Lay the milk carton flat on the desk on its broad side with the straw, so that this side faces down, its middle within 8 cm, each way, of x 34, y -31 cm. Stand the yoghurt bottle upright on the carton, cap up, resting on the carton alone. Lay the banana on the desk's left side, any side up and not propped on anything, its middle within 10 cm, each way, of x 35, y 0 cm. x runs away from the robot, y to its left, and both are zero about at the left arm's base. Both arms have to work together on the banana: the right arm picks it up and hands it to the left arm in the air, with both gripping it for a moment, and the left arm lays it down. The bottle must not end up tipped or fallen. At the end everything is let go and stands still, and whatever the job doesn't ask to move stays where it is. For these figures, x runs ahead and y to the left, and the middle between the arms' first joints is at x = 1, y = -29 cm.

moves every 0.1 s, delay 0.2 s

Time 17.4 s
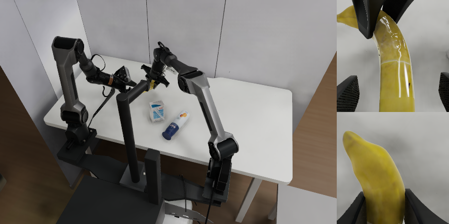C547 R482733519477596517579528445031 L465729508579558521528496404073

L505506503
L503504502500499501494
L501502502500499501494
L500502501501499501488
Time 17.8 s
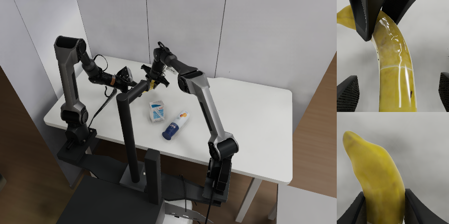C547 R482733519477596517579528445031 L467731509579558520529494404071

L500501501501500501488
L500501501501500501488
L500502500501500501488
L500502500501500501488
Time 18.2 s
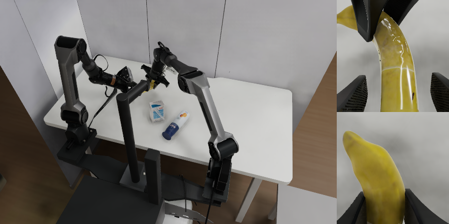C547 R482733519477596517579528445031 L467731509579558521529494405056

L500501500500500501488
L499501500500500501488
L500500500500500500488
L500500499500500500488
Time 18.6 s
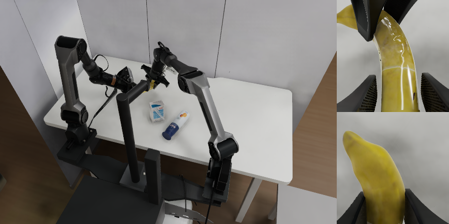C547 R482733519477596517579528445031 L467731509578558521529496404037

L500500499500500500488
L500499499500500500488
L500499499500500500488
L500500500500500500494
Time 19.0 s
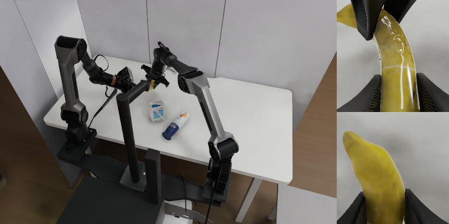C547 R482733519477596517579528445031 L467731509578559521529496404030

L500500499500500500494
L500500499500500500494
L500500500500500500504
hold
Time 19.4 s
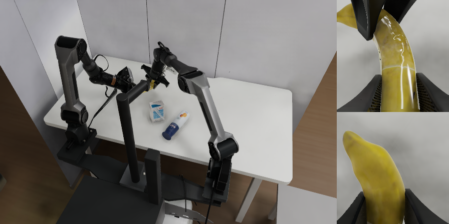C547 R482733519477596517579528445031 L467731509578559521529496404029

hold
R500500500500500500540
R500500500500500500540
R500500500500500500536
R500500500500500500516
R500500500500500500505
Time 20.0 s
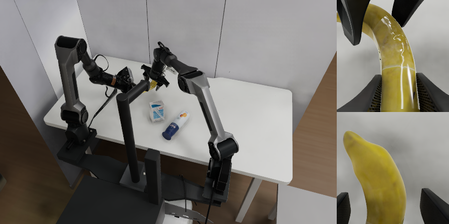C547 R482733519477596517579528445068 L467731509578559521529496404029

hold
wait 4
R504485498504501498500
R508472495507503495500
R510459495510504494500
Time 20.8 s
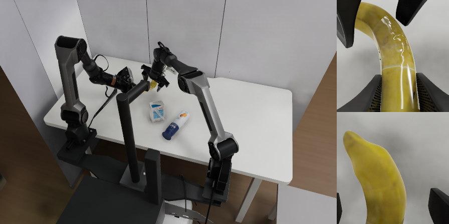C547 R483733519477596517579528445078 L467731509578559521529496404029

R510452496512504494500
R508461498511503495500
R505478500507502497500 L486503503500496500500
R502491501503501499500 L472506506501493500500
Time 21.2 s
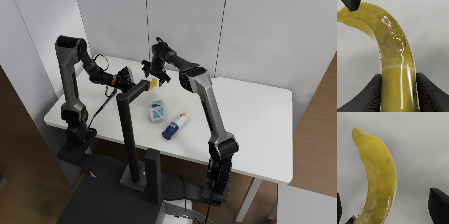C547 R486721516485595526579528445078 L467731509578559521529496404029

R501498501 L461508508502490500500
R501498501 L459508509503489499500
R501498501 L462507509503490499500
R500498501 L463508508503489499500
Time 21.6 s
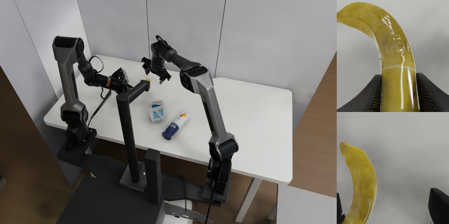C547 R486718516487595530579528446078 L458734511575560528537497407029

R500498501 L462509508502489499500
L464509507502489499500
L468515506502489498500
L472522505502489498500
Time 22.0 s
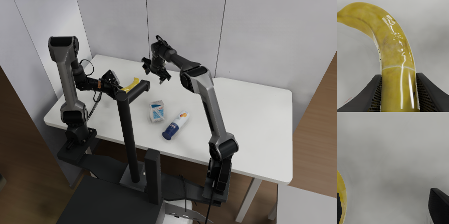C547 R486718516487595530579528446078 L445737514570559539549500413029

L483526504502492499500
L492526503502496499500
L497522502
L500518502
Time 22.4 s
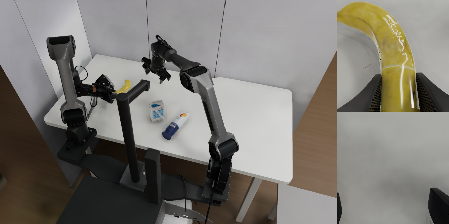C547 R487718516487595530579528446078 L436745515566559547558500419029

L500509503
L500503505
L499502504501499500538
L498502503500499500539
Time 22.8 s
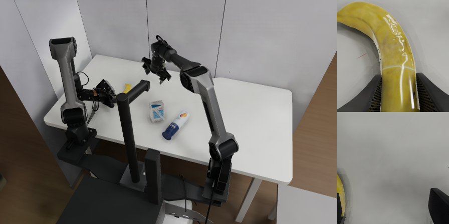C547 R487718516487595530579528446078 L437750515566558548558500419029

L498502502500500500525
L499501502500500500506
L491490495
L483479488
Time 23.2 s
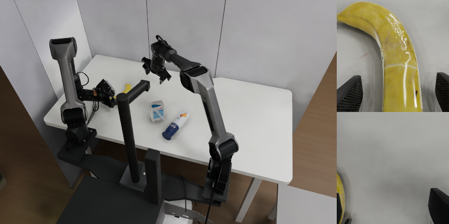C547 R487718516487595530579528446078 L436751515566558548559500419066

L478471482498500501500
L478469476495501501500
L485478479495501501500
L493485481491499504500
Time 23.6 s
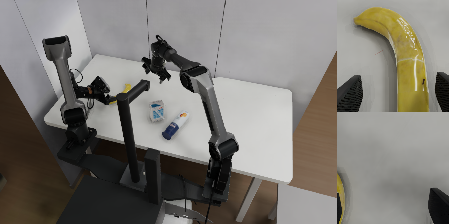C547 R487718516487595530579528446078 L430744514565558550560503420066

L498487483488497507500
L508487480485496507518
L517488476485496507518
L527490473486497506509
